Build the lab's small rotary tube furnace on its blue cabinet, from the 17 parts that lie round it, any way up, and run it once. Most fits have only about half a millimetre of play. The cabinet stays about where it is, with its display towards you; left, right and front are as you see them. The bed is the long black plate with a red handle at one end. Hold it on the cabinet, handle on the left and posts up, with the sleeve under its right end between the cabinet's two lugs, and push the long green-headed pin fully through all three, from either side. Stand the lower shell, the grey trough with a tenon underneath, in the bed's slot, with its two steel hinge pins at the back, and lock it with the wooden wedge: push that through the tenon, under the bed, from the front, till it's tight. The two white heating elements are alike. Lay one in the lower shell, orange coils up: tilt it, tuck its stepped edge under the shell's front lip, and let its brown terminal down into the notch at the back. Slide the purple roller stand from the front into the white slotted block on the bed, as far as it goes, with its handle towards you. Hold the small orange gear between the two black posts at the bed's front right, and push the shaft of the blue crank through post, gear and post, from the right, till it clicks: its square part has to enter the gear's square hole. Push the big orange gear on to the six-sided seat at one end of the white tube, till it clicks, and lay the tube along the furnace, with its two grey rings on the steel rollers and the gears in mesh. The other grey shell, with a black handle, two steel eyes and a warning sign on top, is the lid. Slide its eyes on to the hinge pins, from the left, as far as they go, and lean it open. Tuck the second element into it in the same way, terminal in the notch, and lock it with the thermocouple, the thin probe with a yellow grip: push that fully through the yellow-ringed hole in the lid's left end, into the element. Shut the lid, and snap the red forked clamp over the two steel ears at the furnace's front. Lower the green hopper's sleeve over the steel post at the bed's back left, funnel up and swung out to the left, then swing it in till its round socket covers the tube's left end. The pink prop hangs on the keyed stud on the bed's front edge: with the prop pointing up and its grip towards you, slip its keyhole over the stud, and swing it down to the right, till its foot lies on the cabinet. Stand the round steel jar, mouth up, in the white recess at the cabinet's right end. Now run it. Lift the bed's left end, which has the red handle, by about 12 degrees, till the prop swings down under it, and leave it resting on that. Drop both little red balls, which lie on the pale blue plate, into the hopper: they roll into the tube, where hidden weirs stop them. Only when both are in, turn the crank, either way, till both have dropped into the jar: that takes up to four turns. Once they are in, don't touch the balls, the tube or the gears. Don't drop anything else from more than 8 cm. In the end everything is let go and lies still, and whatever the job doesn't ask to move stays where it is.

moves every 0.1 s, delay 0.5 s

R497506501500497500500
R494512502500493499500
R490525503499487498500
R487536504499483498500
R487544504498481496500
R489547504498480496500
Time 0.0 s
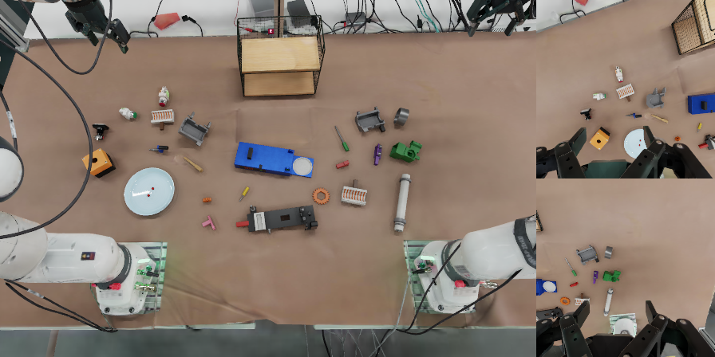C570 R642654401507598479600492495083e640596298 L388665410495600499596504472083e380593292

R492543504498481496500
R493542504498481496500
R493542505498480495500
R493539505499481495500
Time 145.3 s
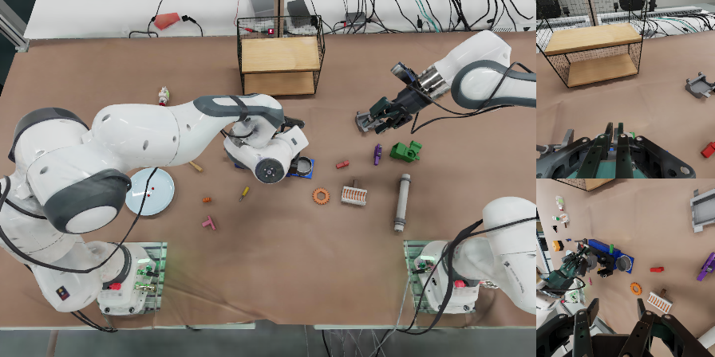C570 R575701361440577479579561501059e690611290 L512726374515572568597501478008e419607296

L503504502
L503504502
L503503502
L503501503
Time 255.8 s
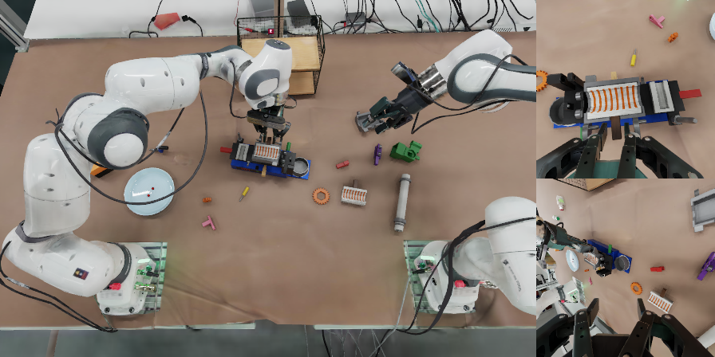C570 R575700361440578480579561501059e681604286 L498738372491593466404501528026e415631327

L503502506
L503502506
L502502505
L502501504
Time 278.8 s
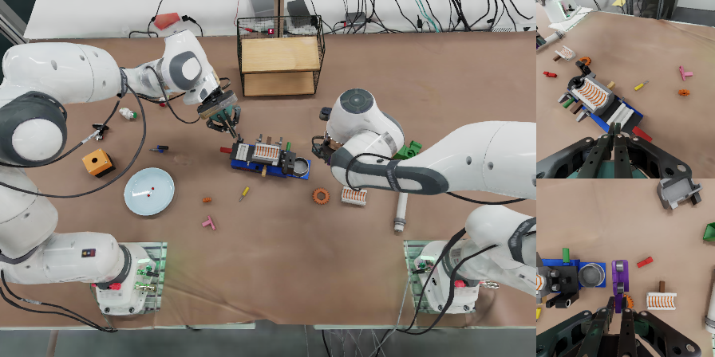C570 R546724344503600502598497481012e615593271 L468726371536582455414511451000e386607318

R445485503503500501490 L486506496495489500500
R442485502502500502490 L488508497494488500500
R436484500502500503490 L489512497493487500500
R443481502502500503490 L491510498494490501500
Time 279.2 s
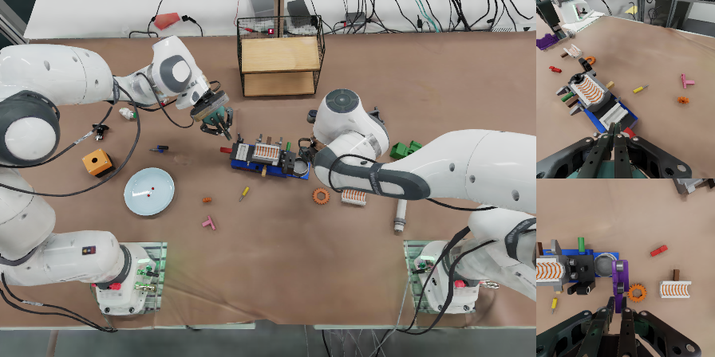C570 R535723340501600499598499479012e608596269 L463728370543578454420509441000e383607317

R441483501502500503490 L495510499494491501500
R438484499501500503490 L499510501494492500500
R433484497501501503490 L502512503494492500500
R440482499501501504490 L503511503495493500500
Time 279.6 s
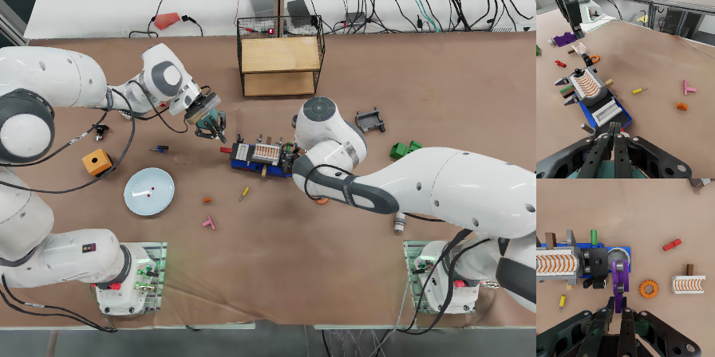C570 R524725338503600500598497479012e598601264 L458731369549574454427506432000e381606317

R438484499502501504490 L503512504496495500500
R436486498502502504490 L504513504498497500500
R431487496501502504490 L504513504
R438484497501502504490 L504511504
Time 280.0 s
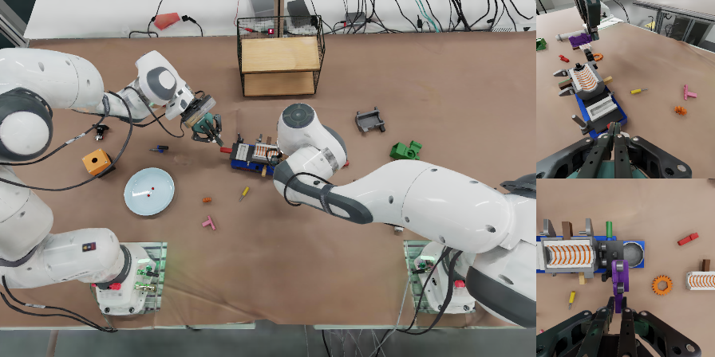C570 R514727336503600500598497480012e590606262 L455734367553572455433502426000e379607318

R436486498502501504490 L504507504
R435488498502501504490 L504504504
R430489496501501505490 L504502504
R437486495501501505490 L504501504
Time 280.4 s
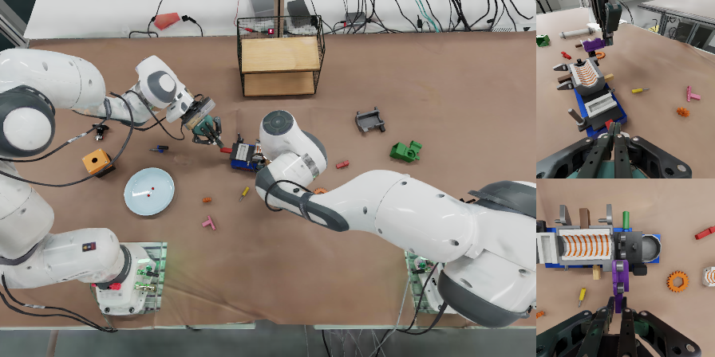C570 R503731334504600500598496480012e582613261 L455738367554571455436501424000e379609320

R438492497501501505490 L504501504
R438493499502501505490 L503501504
R436492499502501505490 L503500504
R440487499502500505490 L503500504
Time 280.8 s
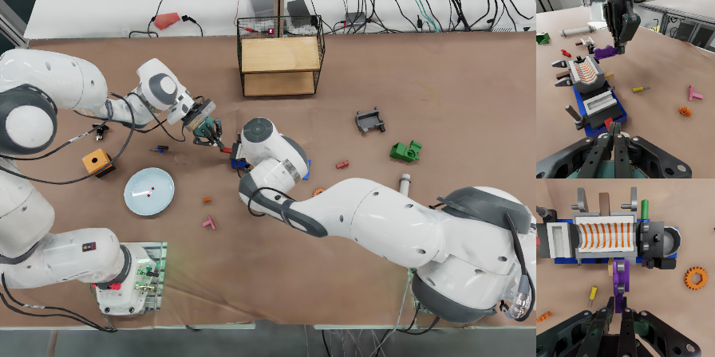C570 R493736333504600501598496479012e575621262 L455740367555570455436500423000e378610321

R445485501501500505490 L502500503
R450481503501500506490
R453477504501500506490
R456474504501500506490
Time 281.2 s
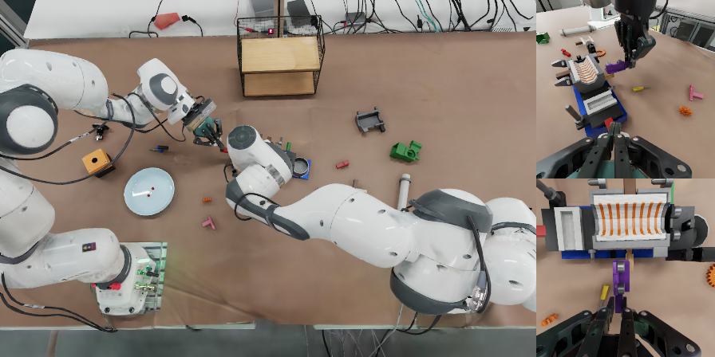C570 R484744332505600500597495478012e569630264 L456740367555571455436500423000e379610321

R458470501501500506490 L500498498
R461466501502500506490 L500498498
R463465503502500507490 L500498498
R464465506502499507490 L500498498
